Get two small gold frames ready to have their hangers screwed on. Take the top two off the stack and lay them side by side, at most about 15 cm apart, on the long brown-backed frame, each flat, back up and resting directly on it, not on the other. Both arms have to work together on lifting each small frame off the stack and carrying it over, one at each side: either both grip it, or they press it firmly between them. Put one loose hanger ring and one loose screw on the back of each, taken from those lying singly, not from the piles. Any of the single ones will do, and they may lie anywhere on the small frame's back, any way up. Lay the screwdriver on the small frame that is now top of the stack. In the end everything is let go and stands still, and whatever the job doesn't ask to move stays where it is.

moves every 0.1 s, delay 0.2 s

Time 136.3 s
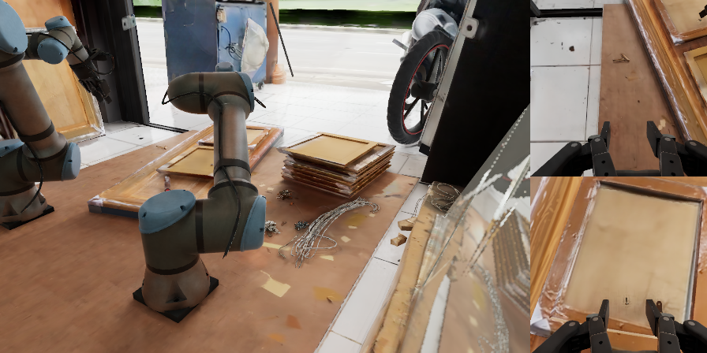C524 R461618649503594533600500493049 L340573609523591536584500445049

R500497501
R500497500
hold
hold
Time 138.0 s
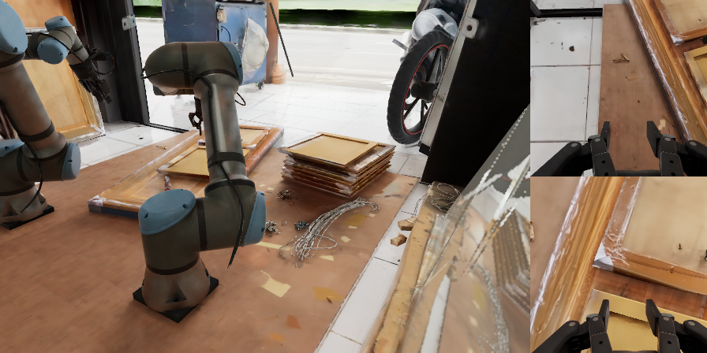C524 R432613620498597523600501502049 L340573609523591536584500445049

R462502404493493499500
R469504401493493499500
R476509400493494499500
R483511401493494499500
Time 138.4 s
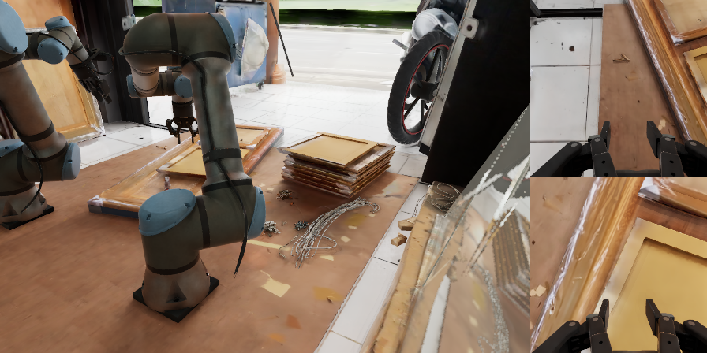C524 R418613591498599515599501510049 L340573609523591536584500445049

R491513405493495499500
R497514412494495498500
R501514420495496498500
R504514430495496498500
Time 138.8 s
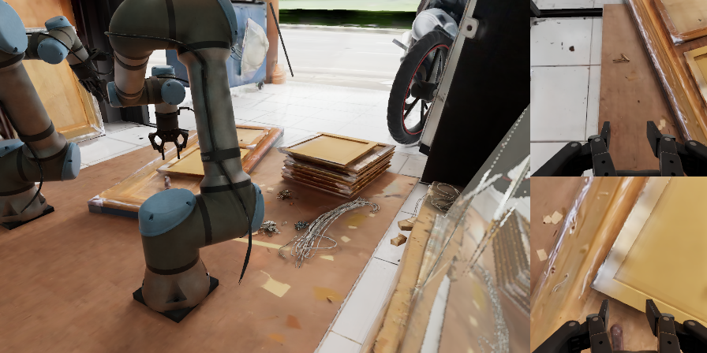C524 R411617556498600506598501517049 L340573609523591536584500445049

R506513443496497499500
R505510458497497499500
R504507474
R501503489
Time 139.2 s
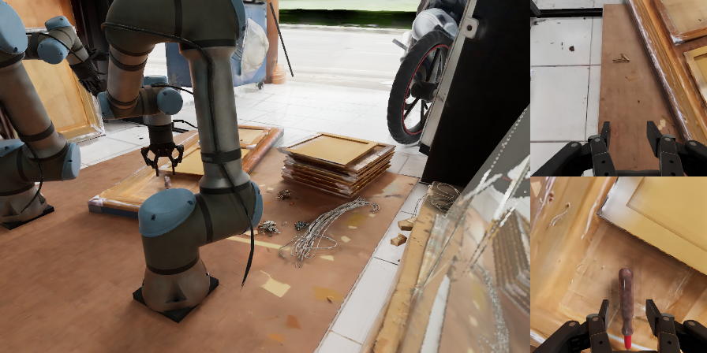C524 R412622531500600501598500522049 L340573609523591536584500445049

R501502497
hold
hold
hold
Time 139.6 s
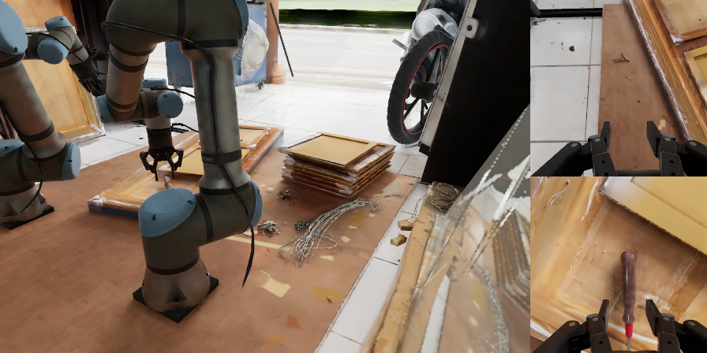C524 R412623527500600500597500523049 L340573609523591536584500445049

R501507501
R501512502
R502517503
R502516503
R502515502
R501513500
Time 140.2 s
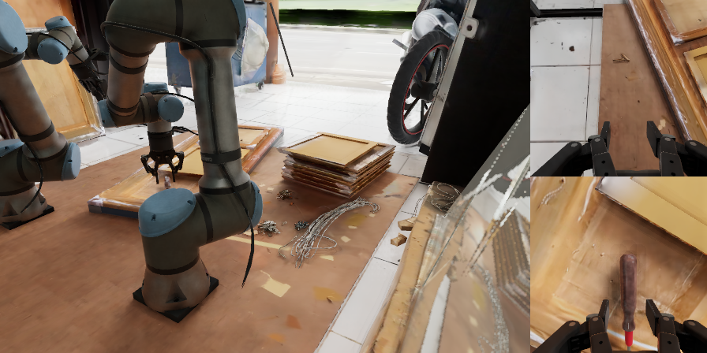C524 R413626528500600500597500523049 L340573609523591536584500445049

R501509499500500500460
R501504499500500500460
R501501499499500500460
R501501499499500500466
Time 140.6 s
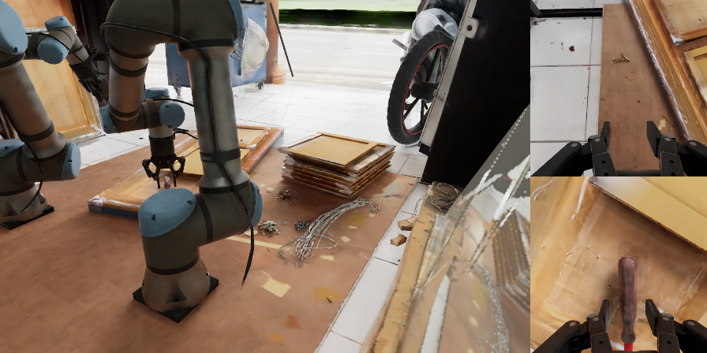C524 R413630528500600500597500523033 L340573609523591536584500445049

R500501500500500500478
R500501500500500500478
R500501500500500499478
hold
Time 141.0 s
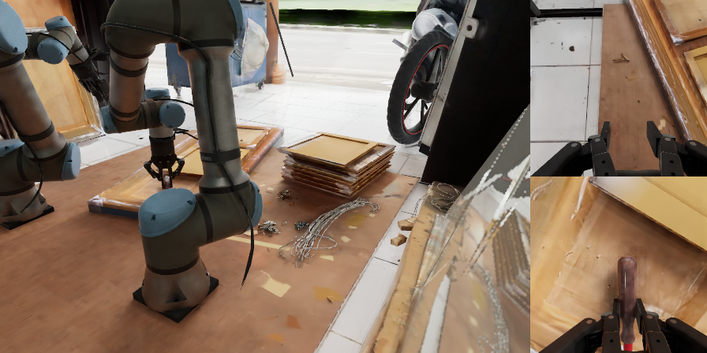C524 R413630528500600500597500523022 L340573609523591536584500445049

hold
hold
hold
R500496500
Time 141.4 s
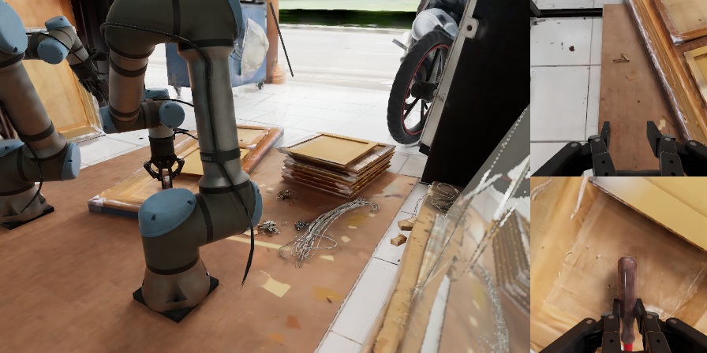C524 R413630528501600500597499523022 L340573609523591536584500445049

R500491500
R500485500
R500482501
R500481501
R499482501
R499482501
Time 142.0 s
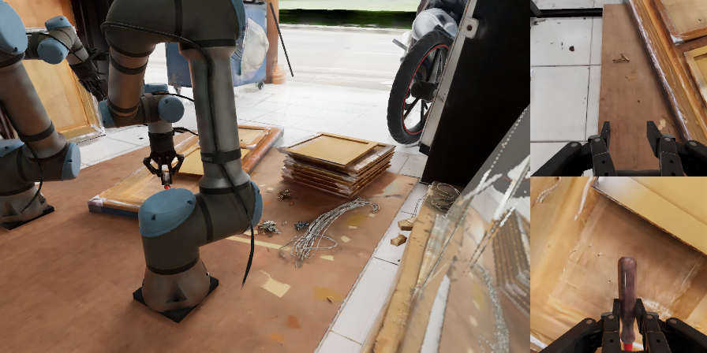C524 R413625528501600499597499523022 L340573609523591536584500445049

R499483501
R499489501
R499495501
hold
